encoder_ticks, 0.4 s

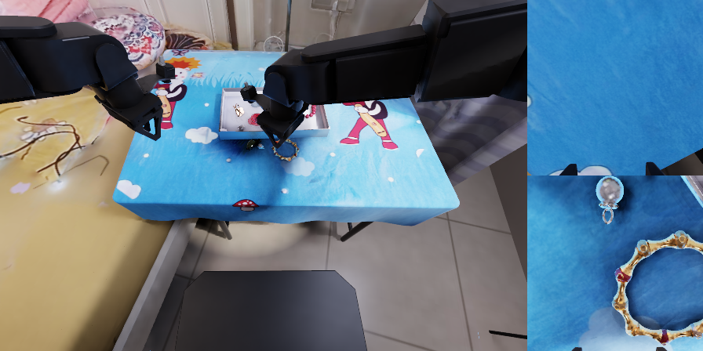R joints -81 16 106 -90 -90 -22 70, 543 -17 71, -2 1 -100, 79 -61 -2, 28. L joints 87 -54 -104 106 88 18 -73, 523 262 123, 1 0 -100, -57 -82 0, 29. Torso joints 160. Base. Camera 217 26 469, 50 -1 -87, -1 -100 0
1123,2234,3249,1021,1026,1794,2850,28,3034,1436,862,3248,3054,2247,1215,29,160,0,0,2048

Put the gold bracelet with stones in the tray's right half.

1123,2239,3267,1021,1053,1891,2840,30,3034,1436,862,3248,3054,2247,1215,30,160,0,0,2048
